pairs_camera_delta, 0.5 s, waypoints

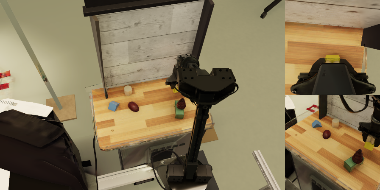R 125 -38 852, -4 40 92, 95 -26 16, 28. Camera 744, 0 -56 -83

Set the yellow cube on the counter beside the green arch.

position x=+14 y=+14 z=+15 rotation rx=-0.7 ry=+1.3 rz=+2.5 grip=-11
